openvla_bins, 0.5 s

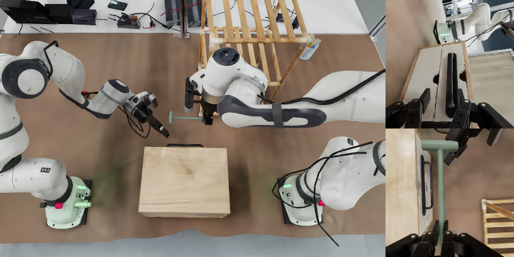R 48 -39 947, -12 42 90, 2 -91 42, 12. L -118 24 1090, 75 64 -14, 2 -24 -97, 51. Camera 1160, 2 -42 -91

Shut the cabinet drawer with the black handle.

128 128 129 128 128 128 0 136 135 125 128 128 128 149
